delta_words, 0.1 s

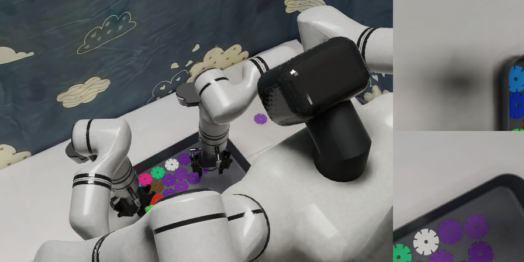R 31 976 571, -1 99 13, 99 -1 13, 40. L -122 989 476, 11 99 8, 83 -14 54, 3. Camera 1019, 0 82 57, 100 0 0

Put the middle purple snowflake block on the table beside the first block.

R left 4 down 4 near 6 cw 1 open 1 L right 0 close 3
